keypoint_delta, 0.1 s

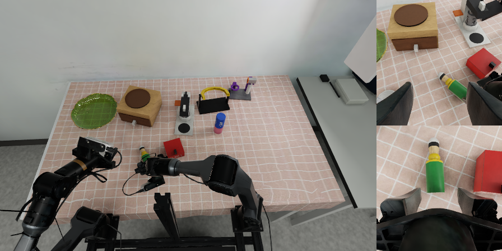R -163 886 380, -23 87 44, 90 2 43, 64. L -279 654 336, 26 60 76, 94 2 -34, 52. Camera 950, 0 83 55, 100 0 0

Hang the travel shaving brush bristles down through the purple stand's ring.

R495502498497501497503499505 L499496499502495505492494506
